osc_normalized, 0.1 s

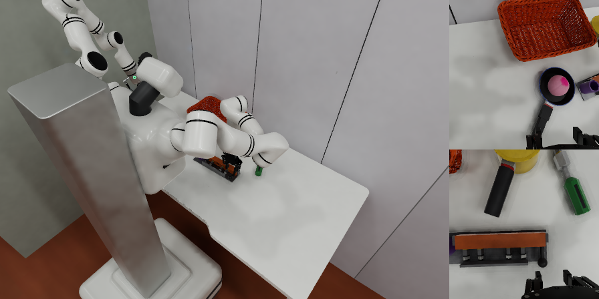R 255 -144 92, -1 1 -100, 4 -100 -1, 37. L 259 300 209, 19 -32 -93, -34 -91 25, 50. Camera -392 -618 1027, 55 43 -72, 62 -79 0

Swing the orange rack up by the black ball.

[-0.003, -0.001, -0.019, -0.021, 0.002, -0.005, -0.15, 0.000, 0.000, 0.000, 0.000, 0.000, 0.000, -0.61]
